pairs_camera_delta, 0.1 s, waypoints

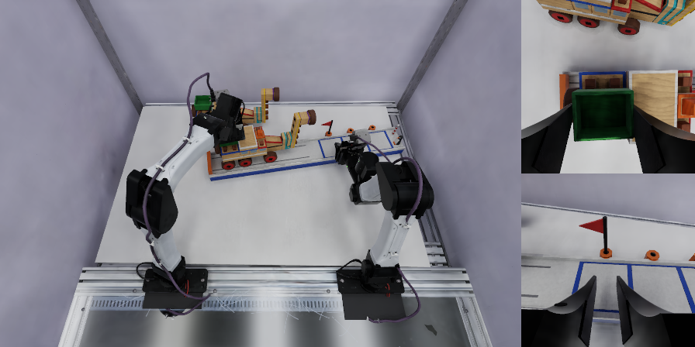R 296 -110 1067, -20 -81 55, 98 -18 9, 23. L -115 -128 979, -8 -22 97, 98 -18 4, 67. Camera 960, -2 -51 -86

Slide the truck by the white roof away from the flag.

R: position x=-2 y=+19 z=-28 rotation rx=+1.5 ry=-3.5 rz=-5.3 grip=+1 | L: position x=-21 y=+2 z=-5 rotation rx=+0.8 ry=-0.5 rz=+1.0 grip=-1
